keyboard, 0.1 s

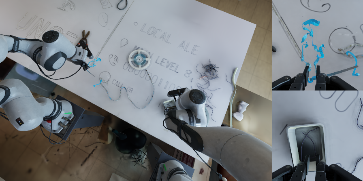R 260 878 81, 2 100 -5, 98 0 21, 18. L -343 837 376, 8 100 5, 55 0 -84, 19. Camera 943, 0 97 23, 100 0 0

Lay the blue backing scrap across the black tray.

R> a2 r6 w4 k2 e4 z7 L> d13 s6 x19
